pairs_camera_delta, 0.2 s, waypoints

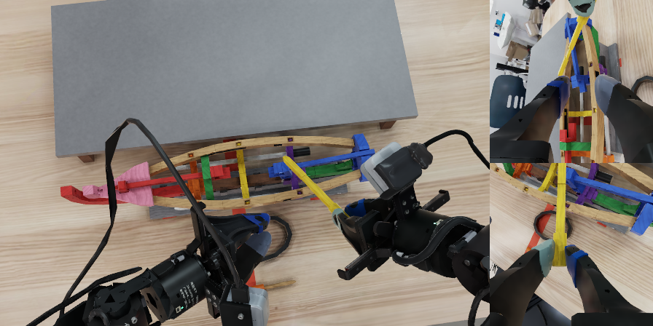R 117 61 675, -55 -14 82, 77 -46 44, 11. L 23 76 663, 76 -43 49, 8 81 58, 22. Camera 824, 0 -26 -97

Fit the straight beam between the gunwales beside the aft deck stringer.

R: position x=-6 y=-11 z=-1 rotation rx=+1.1 ry=-0.6 rz=+0.3 grip=-11 | L: position x=+5 y=-9 z=+1 rotation rx=+4.5 ry=-2.1 rz=+2.1 grip=+1
